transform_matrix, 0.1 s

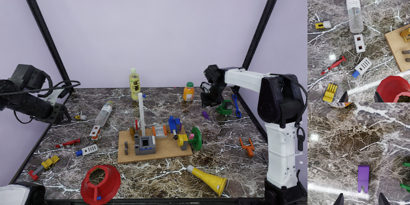R 466 -288 77, 27 4 -96, 16 -99 0, 43. L 242 334 221, 44 -19 -88, -27 -96 7, 34. Camera -171 -6 653, 76 1 -65, 0 -100 -1
right matrix: 0.948 0.163 0.273 0.466 0.157 -0.987 0.043 -0.288 0.277 0.002 -0.961 0.077; gripper: 0.043
left matrix: 0.856 -0.268 0.443 0.242 -0.203 -0.961 -0.189 0.334 0.476 0.072 -0.876 0.221; gripper: 0.034

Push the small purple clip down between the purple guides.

right matrix: 0.959 0.163 0.231 0.462 0.157 -0.987 0.044 -0.292 0.235 -0.005 -0.972 0.051; gripper: 0.044
left matrix: 0.857 -0.293 0.424 0.240 -0.217 -0.952 -0.217 0.331 0.467 0.094 -0.879 0.224
